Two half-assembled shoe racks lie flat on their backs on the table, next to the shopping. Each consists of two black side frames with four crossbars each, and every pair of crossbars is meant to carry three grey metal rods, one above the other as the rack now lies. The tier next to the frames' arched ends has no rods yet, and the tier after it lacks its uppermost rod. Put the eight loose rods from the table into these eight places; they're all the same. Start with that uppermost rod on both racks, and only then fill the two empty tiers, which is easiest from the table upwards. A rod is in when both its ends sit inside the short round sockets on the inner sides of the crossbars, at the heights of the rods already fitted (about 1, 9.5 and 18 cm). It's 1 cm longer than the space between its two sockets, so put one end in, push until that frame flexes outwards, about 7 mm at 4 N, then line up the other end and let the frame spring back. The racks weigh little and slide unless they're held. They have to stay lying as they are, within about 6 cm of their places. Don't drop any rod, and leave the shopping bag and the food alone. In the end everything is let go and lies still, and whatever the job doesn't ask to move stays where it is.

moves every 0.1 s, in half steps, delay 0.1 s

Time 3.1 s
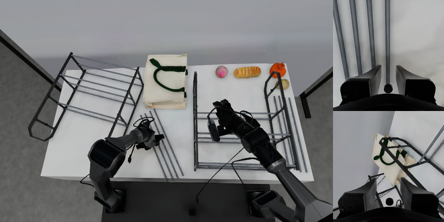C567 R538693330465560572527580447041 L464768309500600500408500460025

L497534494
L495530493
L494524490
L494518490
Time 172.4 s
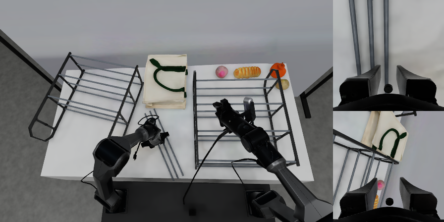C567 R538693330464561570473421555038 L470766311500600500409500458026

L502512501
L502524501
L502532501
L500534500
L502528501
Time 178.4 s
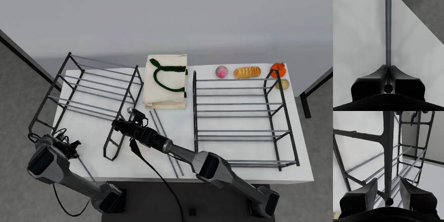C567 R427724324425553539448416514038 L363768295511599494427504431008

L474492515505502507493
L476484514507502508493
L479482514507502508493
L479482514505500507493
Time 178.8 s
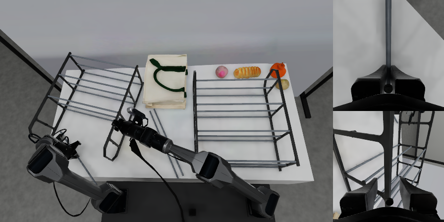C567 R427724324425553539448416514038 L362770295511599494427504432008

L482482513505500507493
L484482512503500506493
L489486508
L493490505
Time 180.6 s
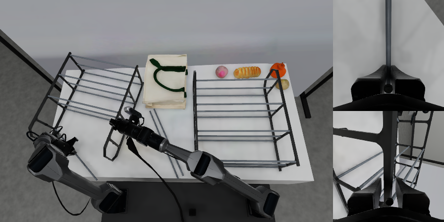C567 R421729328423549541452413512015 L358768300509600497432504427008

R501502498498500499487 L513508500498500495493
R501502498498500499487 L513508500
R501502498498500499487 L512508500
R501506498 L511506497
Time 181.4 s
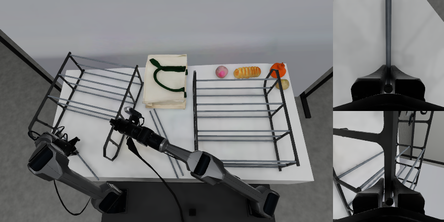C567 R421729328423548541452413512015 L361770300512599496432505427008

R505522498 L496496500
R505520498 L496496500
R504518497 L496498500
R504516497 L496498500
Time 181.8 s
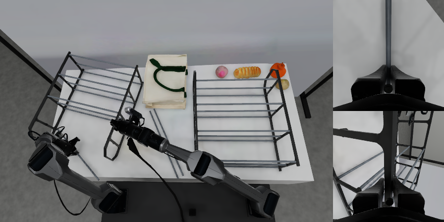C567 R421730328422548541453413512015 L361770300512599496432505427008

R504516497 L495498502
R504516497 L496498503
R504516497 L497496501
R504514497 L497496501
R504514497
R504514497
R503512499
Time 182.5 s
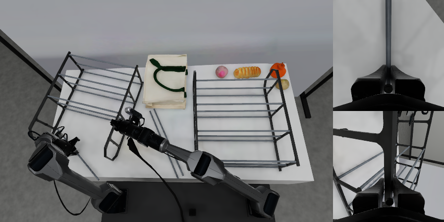C567 R421730328422548541453413512015 L361769300512599496432505427008

R503512499
R503512499
R503510499
R503510499
R503510499
R503510499
R503510499
R503508499
R503508499
R503508499
R500506500
R500506500
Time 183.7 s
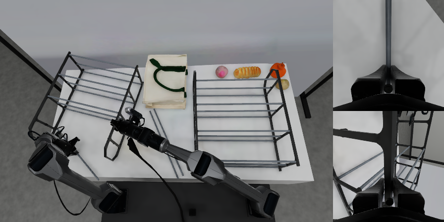C567 R421730328422548541453413512015 L361769300512599496432505427008

R500504500
R500504500
R500504500
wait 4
L496502507500498500493
L493502512501496498493
L490502515
L488502514501494498493
R502504501 L493504510501492498493
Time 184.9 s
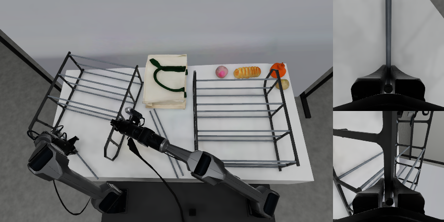C567 R421730328422548541453413512015 L359769301512599497432506427008

R502504501 L492504511501492498493
L497504510503488499493
L500504509503484499493
L500504509503482499493
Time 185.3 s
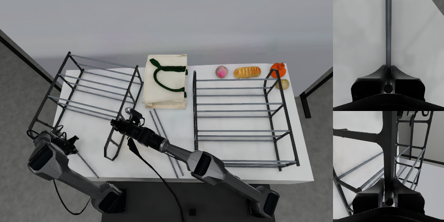C567 R421730328422548541453413512015 L360769301513599497434506425007

R502504501 L500504509504482502493
R502504501 L501506514504482500493
R502504501 L504506518506482501493
R502506501 L504504525506478501493
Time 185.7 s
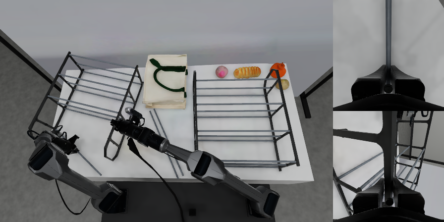C567 R421730328422548541453413512015 L361770303514599499439508421007

R502506501 L503504531506476501493
R502504501 L500502525504480500493
R502504501 L496502516504486502493
R502504501 L492502511504490502493
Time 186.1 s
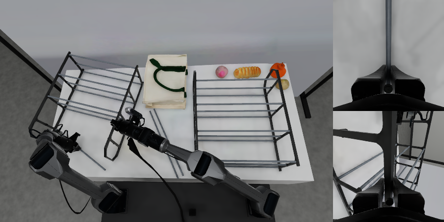C567 R421730328422548541453413512015 L363770306515599502445510417007

L491504509504492502493
L491502509503492504493
L489502508503492504493
L490502506503494504493
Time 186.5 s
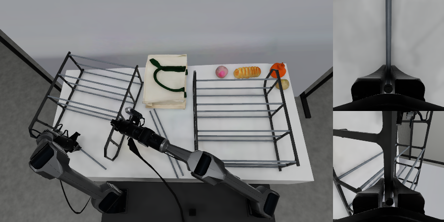C567 R421730328422547541453412512015 L363770306515599502446510417007

L488502505503494504493
L489502503
L489502503
L491500504
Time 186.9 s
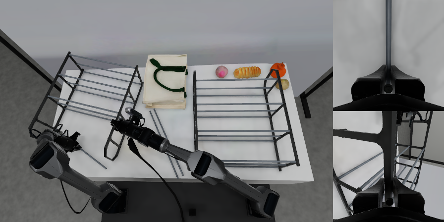C567 R421730328422547541453412512015 L363770307515599503446510416007

L493500501
L496498500
L496498500
L496498500
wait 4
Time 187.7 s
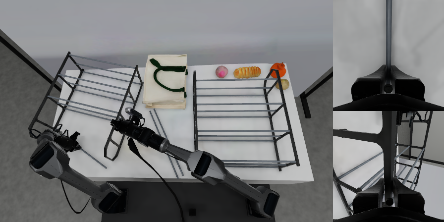C567 R421730328422547541453412512015 L362770307514599503447510416007

L502500513501494498493
L504500525504488497493
L508500536506482497493
R502504501 L511500542509478496493
R502504501499502497490 L510500544508478498493
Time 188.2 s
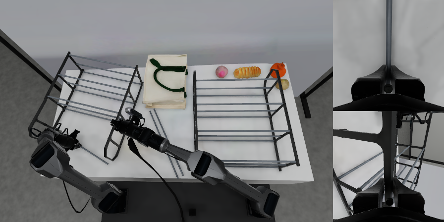C567 R421730328422547541453412512015 L363770310515599506454512412007

R502504501 L509500546508478498493
R502504501 L507502542507480499493
R502504501 L507502538509482500493
R502504501 L506504531508488502493
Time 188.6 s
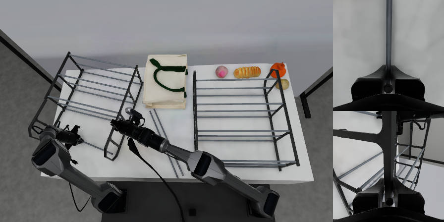C567 R421730328422547541454412512015 L365770317515598512468517407007

R502504501 L504506525507492504493
R502504501 L500506516504496505493
R504504502 L499506511504500505493
R504504502 L497506505503504504493
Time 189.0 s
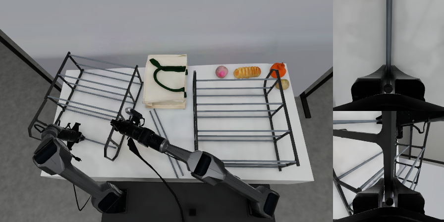C567 R421730328422547541454412512015 L366771320515598515474519405007

R502504501 L496504503502504505493
R504504502 L496504503502506505493
R504504502 L497504501502506505493
R504504502 L497504501501504503493
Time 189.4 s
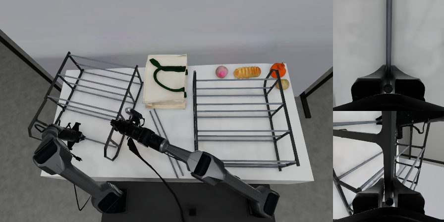C567 R421730328422547541454412512015 L366771321514598516475519405007

R504504502
R504504502
R504504502
R504504502
R504504502
R504504502
R504504502
R504504502
R502504501 L504500502
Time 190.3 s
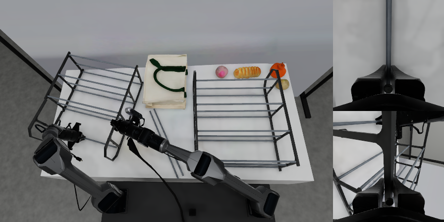C567 R421730328422547541454412512015 L366771321514598516474519405007

R504504502 L511502501501500503493
R504504502 L510502503
R504504502 L511502506
R502504501 L511498504500498500493
R504504502 L511496504
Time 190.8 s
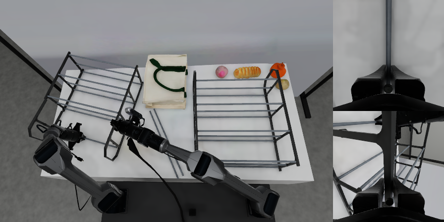C567 R421730328422547541453412512015 L366772321512598517474519405007

R503502499 L512498502
R502500501 L516496500
R502502501 L517498498
L517498498
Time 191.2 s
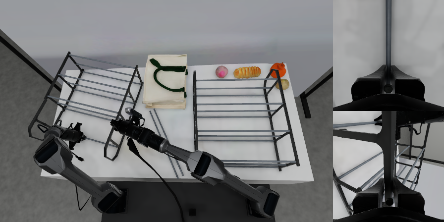C567 R421730328422547541453412513015 L366773321511598517474520405007

L516498500
L514500499
L514500499
L514502499
L514502499
L514502499
L514502499
L514502499
L514502499
L513502498
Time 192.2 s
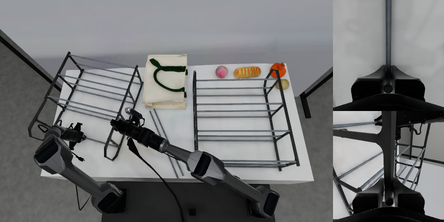C567 R421730327422548541453413513015 L366773321510598518475520405007

L511502497
L510500499
L508500498
L508500498
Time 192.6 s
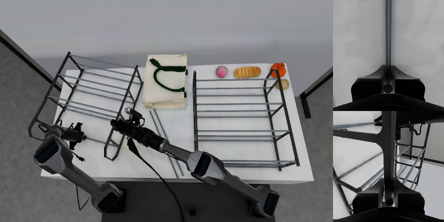C567 R421730327422548541453413513015 L367773321510598518475520405007

L506500497
L506500497
L506500497
L505500498
L504500497
L504500497
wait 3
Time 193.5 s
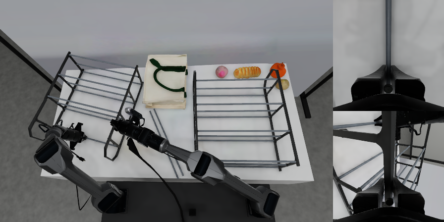C567 R421730328422548541453413513015 L367773321511598517475519405007

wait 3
L503500499
L504500500
L505500498
L505498498
R500500500 L505498498
L505496498
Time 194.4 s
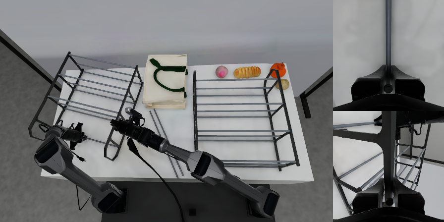C567 R421730328423548541453413513015 L368773321511598517475519405007

L505496498
L505496498
L504496497
L504496497
L504496497
L504496497
L503496499
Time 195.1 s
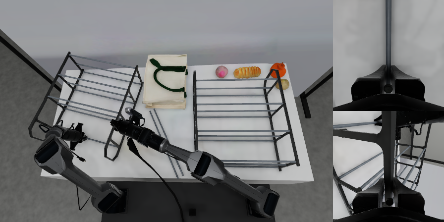C567 R422730327423549541452413513015 L368773321511598517475519405007

L502496501
hold
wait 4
L496498503
L494498503
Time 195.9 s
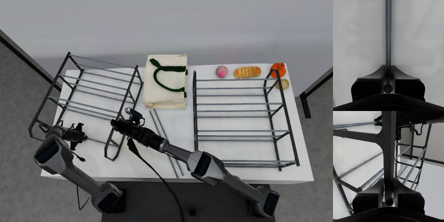C567 R422730327423549541452413513015 L368772321511598517475519405007

L493498505
L491496504
L491496504
L493496505
L493496505
L493496505
L493496505
L494496506
L495498504
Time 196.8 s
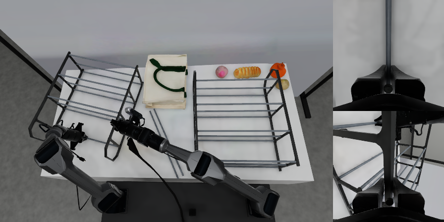C567 R422730328423548541452413513015 L368772321511598517475519405007

L496500503
L496500503
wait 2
L499502502
L500504500
L500506500
L501506498
L503508499
L503508499
R497498496501498503490 L505508498
R497498496 L508508498
R496498498 L506508497
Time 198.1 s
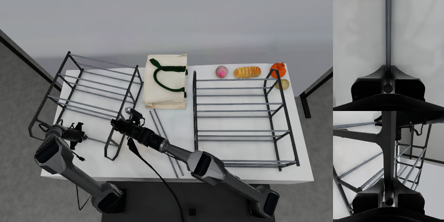C567 R422730328422548541453413513015 L368772321511598517475519405008

R496498498 L506508497
R497498496 L506508497
R497498496 L506508497
R497498496 L506508497
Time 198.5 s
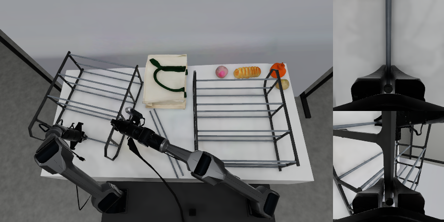C567 R422730328422548541453413513015 L368772321511598517475519405008

R499498497 L504506497
L504506497
R497498496 L501504498
R497498496 L499504497
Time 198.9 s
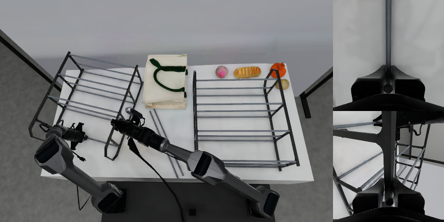C567 R422730328422547541453412512015 L369772321512598517475519405008

L498504499
R497498496
R499498497
R497498496
hold
R499488497
R499478497
R497480496500500500526
R499480497500500500526
R497478496500500500520
R492464498503500506500
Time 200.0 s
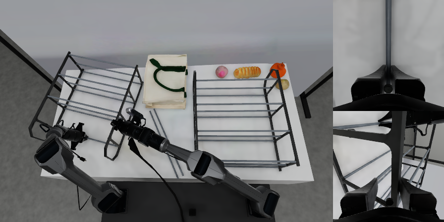C567 R423733328424551540450415514039 L369772321511598517475519405007

R489460499505500507500
R491460500504500509500
R491460500504500509500
R507454492503500504500 L500500500499498502518
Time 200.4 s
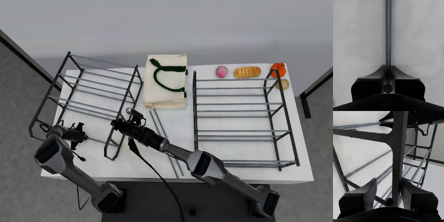C567 R423733328424552540449415514040 L369772321511598517475519405007

R520446488503498499500 L500500500499498502518
R561438488496502491500 L502482496500500500513
R594430494492506486500 L511464488497502496500
R633428506484514484500 L539426487496510495500
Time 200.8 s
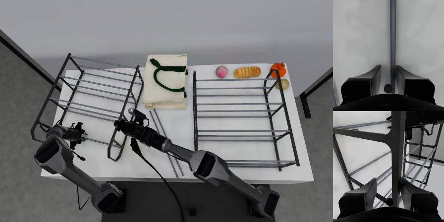C567 R432732326430561539441421518040 L367772322508598519475520405024

R656428519481520485500 L559396491495514497500
R665418519483524493500 L598376492491522500500
R663408518489526499500 L626372491488528500500
R655394512497526510500 L639372487490530501500
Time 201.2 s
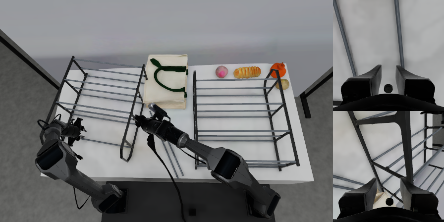C567 R462728328446576537434435538040 L376753324506598519466520408024

R649384511503528515500 L638372484494530503500
R651384511507530517500 L639374482498530504500
R651386511510530519500 L640376481500528504500
R653388512515532519500 L645388476500530504500
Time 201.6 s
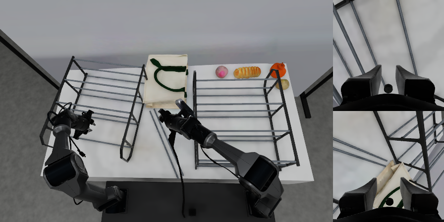C567 R490717328453577543442437551040 L397731325504598521449520416024

R654392511517532518500 L649400474502532505500
R654392511521534520500 L648436471498532504500
R656394510525534521500 L643464471494532503500
R644400508528532520500 L645514467485532503500
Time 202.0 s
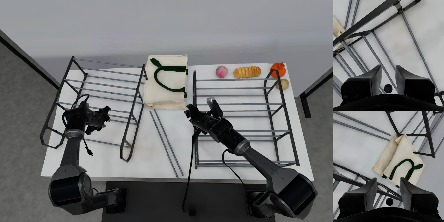C567 R518707328460574554456433560040 L422718325505597523434521428024

R629406506529530518500 L646550461477534505500
R589416508528522515500 L643586459474532506500
R559424509526516514500 L635606462473530508500
R525436509523508512500 L627618467477528508500
